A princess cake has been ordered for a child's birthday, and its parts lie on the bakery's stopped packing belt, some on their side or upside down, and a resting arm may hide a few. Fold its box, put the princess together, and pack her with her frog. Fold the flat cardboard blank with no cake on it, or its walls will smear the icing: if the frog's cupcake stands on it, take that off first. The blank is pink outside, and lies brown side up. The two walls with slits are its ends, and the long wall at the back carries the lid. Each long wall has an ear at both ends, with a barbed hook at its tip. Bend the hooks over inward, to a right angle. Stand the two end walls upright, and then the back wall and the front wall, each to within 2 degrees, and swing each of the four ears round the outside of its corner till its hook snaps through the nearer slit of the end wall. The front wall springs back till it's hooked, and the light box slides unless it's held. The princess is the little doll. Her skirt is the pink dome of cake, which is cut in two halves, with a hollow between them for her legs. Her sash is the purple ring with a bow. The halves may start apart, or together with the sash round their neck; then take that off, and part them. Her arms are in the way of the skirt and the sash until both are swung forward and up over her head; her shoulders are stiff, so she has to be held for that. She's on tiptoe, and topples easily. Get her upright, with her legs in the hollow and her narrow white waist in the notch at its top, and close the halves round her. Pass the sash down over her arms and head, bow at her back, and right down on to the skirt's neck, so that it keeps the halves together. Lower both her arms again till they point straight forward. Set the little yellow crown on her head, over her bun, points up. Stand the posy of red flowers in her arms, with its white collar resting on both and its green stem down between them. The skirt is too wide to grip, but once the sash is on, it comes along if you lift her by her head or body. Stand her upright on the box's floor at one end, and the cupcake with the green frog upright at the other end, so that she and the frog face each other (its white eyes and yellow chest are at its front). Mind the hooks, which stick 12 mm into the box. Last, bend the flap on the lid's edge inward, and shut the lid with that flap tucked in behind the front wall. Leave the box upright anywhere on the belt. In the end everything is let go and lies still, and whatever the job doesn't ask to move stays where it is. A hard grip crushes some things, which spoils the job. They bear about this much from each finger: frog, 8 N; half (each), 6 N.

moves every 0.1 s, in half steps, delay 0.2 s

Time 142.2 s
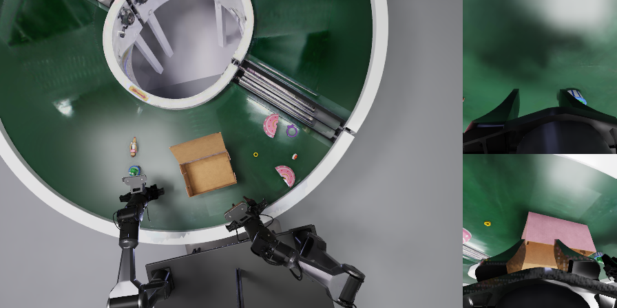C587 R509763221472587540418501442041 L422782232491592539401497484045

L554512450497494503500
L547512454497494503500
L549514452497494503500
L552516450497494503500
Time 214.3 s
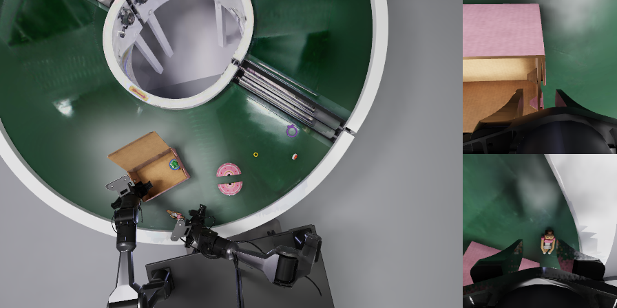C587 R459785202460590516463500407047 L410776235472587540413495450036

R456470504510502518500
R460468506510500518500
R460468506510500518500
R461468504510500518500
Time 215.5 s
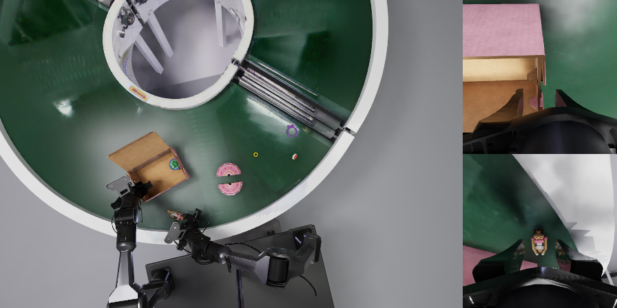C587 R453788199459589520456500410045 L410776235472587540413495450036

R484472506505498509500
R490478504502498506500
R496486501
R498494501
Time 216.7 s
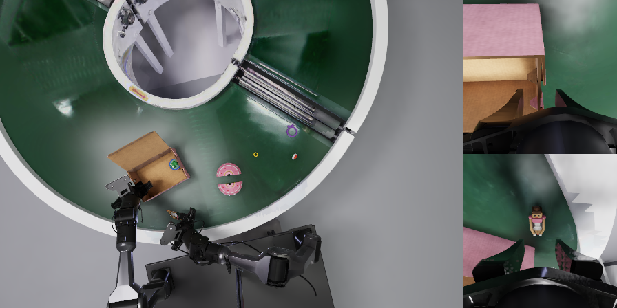C587 R447782201451584523458500409045 L410776235472587540413495450036

R499548508
R503548503
R503540503
R505538503
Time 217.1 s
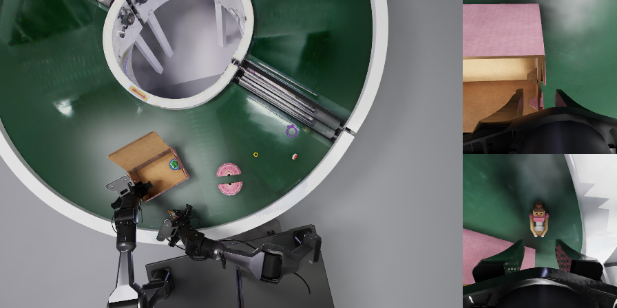C587 R444786203452585522459501409045 L410776235472587540413495450036

R505536503
R505534503
R507530502
R507530502
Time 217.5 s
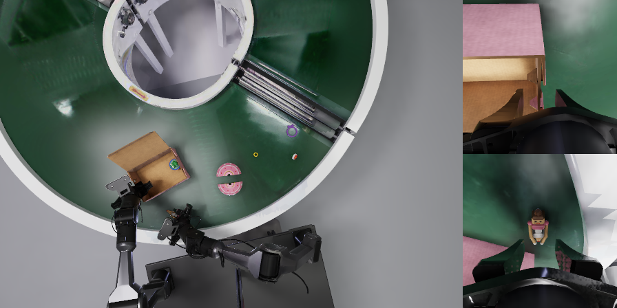C587 R443789203452585522459500409045 L410776235472587540413495450036

R507530502
R507528502
R507526502
R507520502
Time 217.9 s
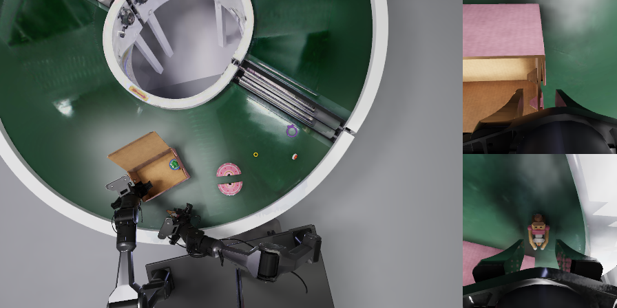C587 R443792204452585522459500409045 L410776235472587540413495450036

R507518502
R508518501
R508516501
R506514500
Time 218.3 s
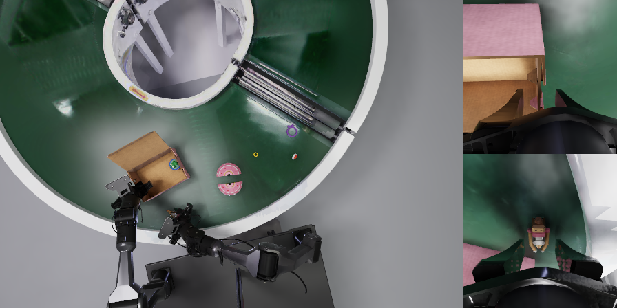C587 R443792204452585522459500409045 L410776235472587540413495450036

R503508500
R503504500
hold
hold
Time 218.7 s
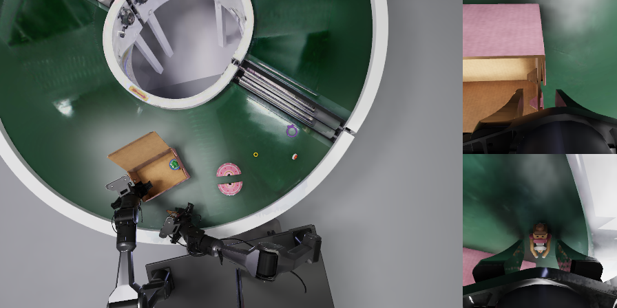C587 R444794204453585522458501409045 L410776235472587540413495450036

hold
hold
R500498500498500501494
R499498498498500501494
R500498500500500500489
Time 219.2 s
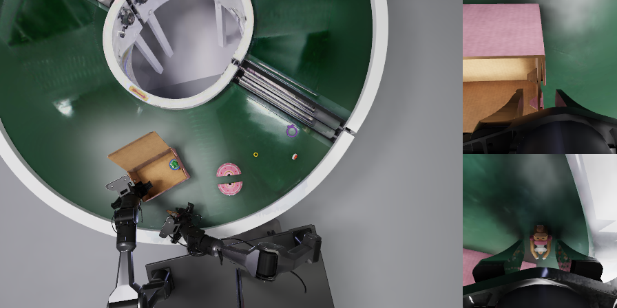C587 R444795204453585522458501409044 L410776235472587540413495450036

R500498500498500501489
R500498500498500501489
R500498500500500500489
R500498500500500500489
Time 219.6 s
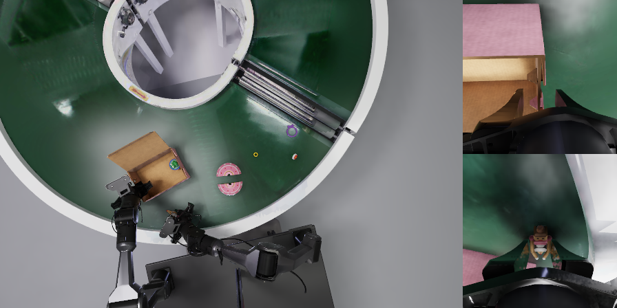C587 R444795204453585522458501409029 L410776235472587540413495450036

R500498500500500500489
R500498500500500500494
R500498500500500500494
R500498500500500500494
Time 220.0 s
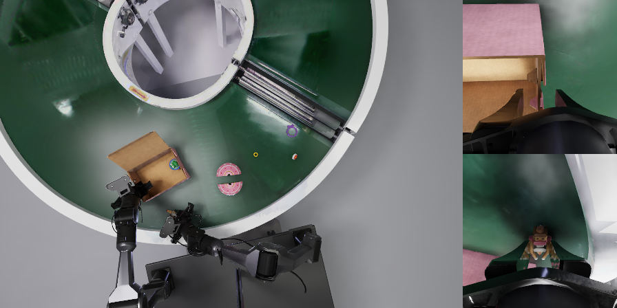C587 R444795204453585522458501409027 L410776235472587540413495450036

R500498500500500500505
hold
hold
R504474502503498497500
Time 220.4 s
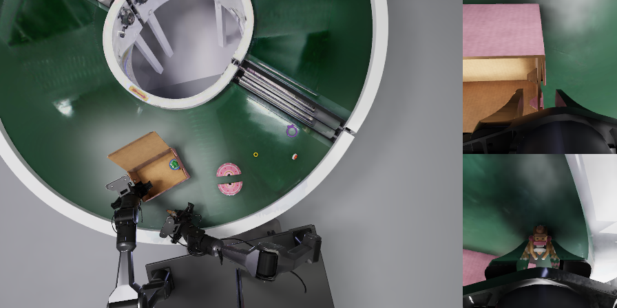C587 R444795204453585522458501409027 L410776235472587540413495450036

R508450503508494493500
R518440505518486487500
R524440509527478482500
R532452509533472477500
R538460510537470476500
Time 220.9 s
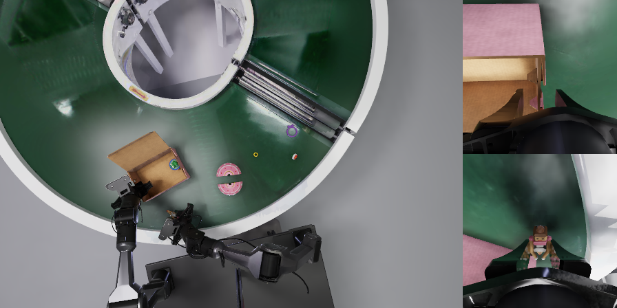C587 R446788204455586524462506408027 L410776235472587540413495450036

R539462508539468474500
R543464510539468474500
R547470512539468471500 L504474499499498496500
R550474515539470469500 L510448496498496491500
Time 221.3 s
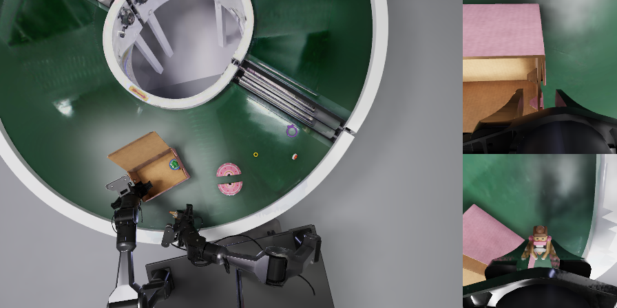C587 R451780206460586532479526406027 L410776235472587540413495450036

R550474515539470469500 L528442489493488480500
R550476515539470469500 L544450483488484468500
R551476516542470469500 L558466478484480461500
R551476519542470469500 L568476475482476455500
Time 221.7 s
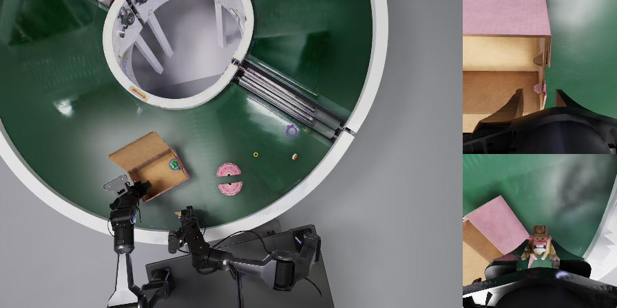C587 R457774207464584541500543410027 L412769235475589538415499447036

R551474519542470469500 L571482475481474453500
R552474521543472468500 L575488474482476452500
R552474521543472468500 L580492476485476452500
R551474522543472468500 L582492476486474451500
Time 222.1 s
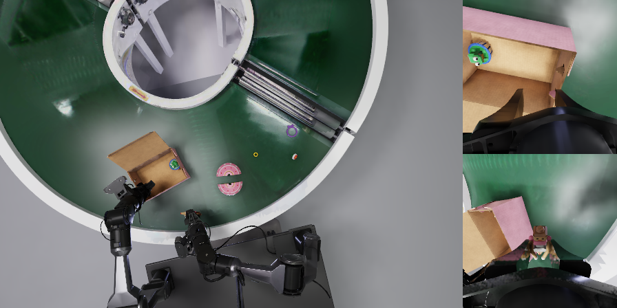C587 R464768209465580549521558421027 L421763232491595530424513437036

R551476522544472465500 L582488476489472451500
R552476523544472465500 L584482475491472450500
R552476523546472465500 L587484472491472450500
R552476526546474465500 L588486471489474448500
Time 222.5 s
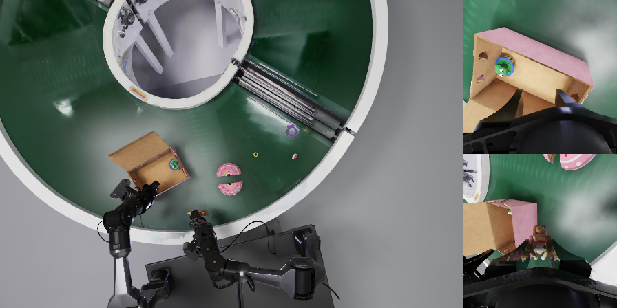C587 R470762210465574557540567438027 L432760230508596527439526425036

R549474526546474465500 L588486471485476447500
R549474526546474465500 L591484474485476447500
R549474526546474465500 L591482474484478445500
R551474528549474465500 L591482474481478445500
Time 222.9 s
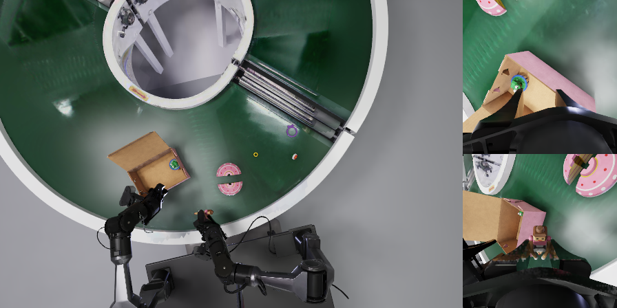C587 R477756212462567564557571459027 L442757227525593527458536417036

R548474527549474465500 L591480476480480443500
R546474526549474465500 L591480476478480442500
R544472526549474465500 L592478475477482440495
R541472525549472465500 L592476475476484439495
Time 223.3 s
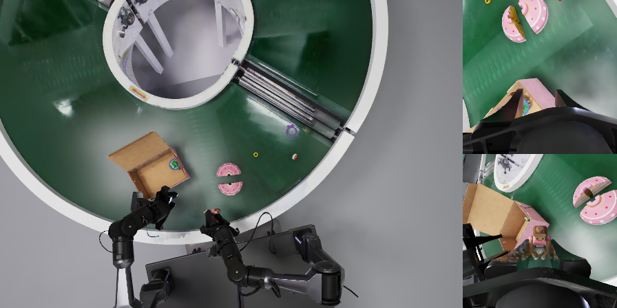C587 R484751214459559570570569483027 L453755224542587526478538410036

R539474524549472462500 L591472476474486440500
R537474524549472462500 L591470476473488439500
R532478525545476466500 L591468476473488439500
R529482525542482469500 L590468475472488437500
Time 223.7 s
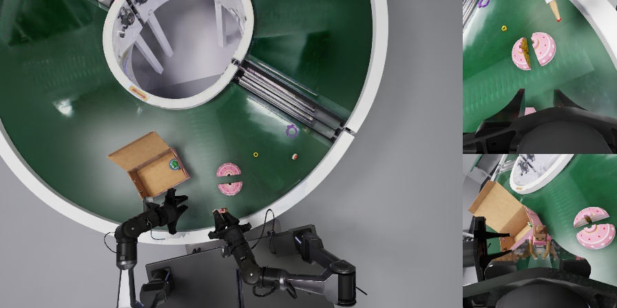C587 R491744215453550572579561509027 L464752222559577524496533406032

R521490524536488474500 L587466475476486439500
R514498522530492477500 L579464479477486443500
R508502522527496479500 L568466483482486449500
R504506520521498482500 L559468486483490453500
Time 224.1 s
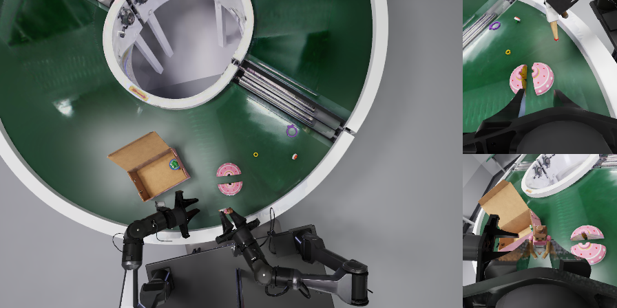C587 R496740216447544573581552527027 L474750219573564524511523403032

R500510518518502484500 L551470485484492458500
R497512518517504486500 L546470486486494462500
R497514518517504486500 L542470487488496465500
R497514518515504484500 L539472487488498468500
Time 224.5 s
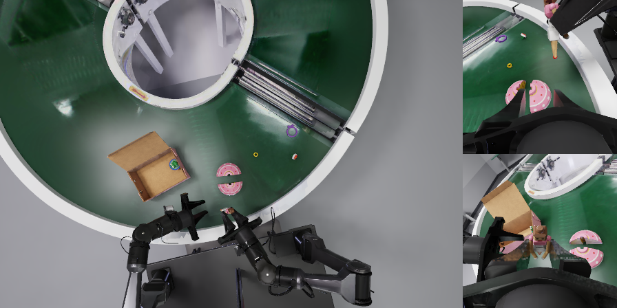C587 R497739217446542572581550532027 L480749218579555527522517404032

R499512517512504487500 L536472487488498468500
R501510513508504491500 L538472486488498468500
R502504509506504495500 L536472487488498468500
R502502506 L531474487491500471500
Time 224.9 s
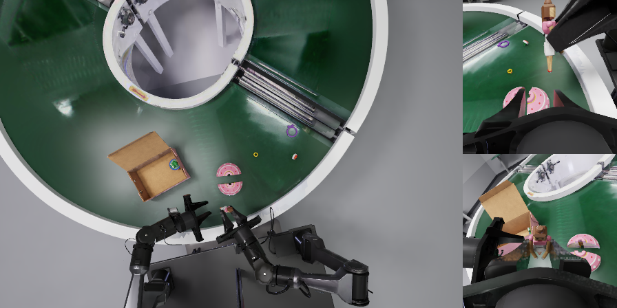C587 R496740218447541574583545534027 L483748218581551530526514404032

R503500503 L525476489490502474500
L522476489492504475500
L521476490492506478500
L521478490492506478500
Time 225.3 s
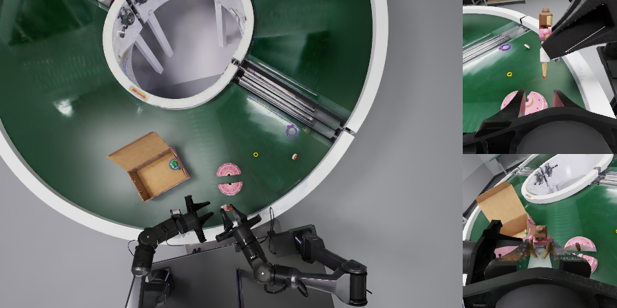C587 R497740219449540576584542534027 L485747217582548531529512405032

L519480489493506480500
L516484491494504484500
L510492496495502488500
L504498499498502494500
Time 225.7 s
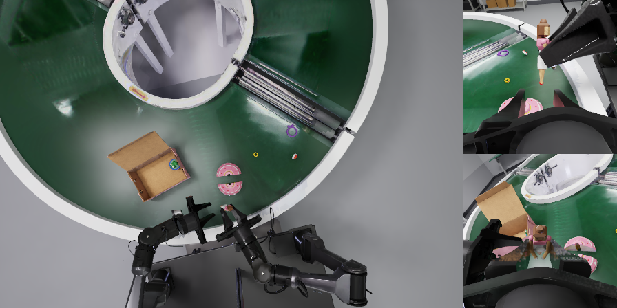C587 R497740219449540576584542534027 L486745216585544529529509405032

hold
hold
hold
hold
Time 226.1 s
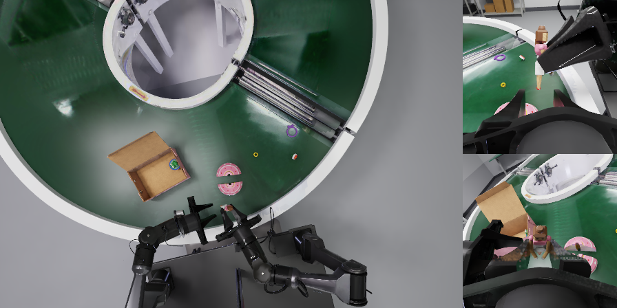C587 R497740219449540576584542534027 L487744216587541528528506404032

L510504505
L522508507501500502500
L519508507
L519506513504498505500
L517506514505496503500
